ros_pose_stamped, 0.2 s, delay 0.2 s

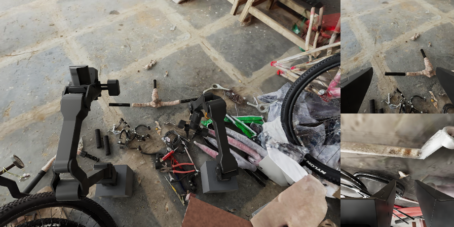R 257 -155 34, -46 20 -87, -40 -92 0, 25. L 350 269 486, 77 1 -63, 0 -100 -1, 86. Camera -132 -4 1119, 46 -3 -89, -5 -100 1
right_pose: {position: {x: 0.2567, y: -0.1554, z: 0.0340}, orientation: {x: -0.946, y: 0.199, z: 0.251, w: 0.051}}
right_gripper: {position: 0.0253}
left_pose: {position: {x: 0.3498, y: 0.2688, z: 0.4863}, orientation: {x: -0.904, y: 0.001, z: -0.428, w: 0.004}}
left_gripper: {position: 0.0860}

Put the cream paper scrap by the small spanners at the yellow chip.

right_pose: {position: {x: 0.2527, y: -0.1538, z: 0.0281}, orientation: {x: -0.946, y: 0.199, z: 0.251, w: 0.052}}
right_gripper: {position: 0.0265}
left_pose: {position: {x: 0.3496, y: 0.2688, z: 0.4865}, orientation: {x: -0.904, y: 0.001, z: -0.428, w: 0.004}}
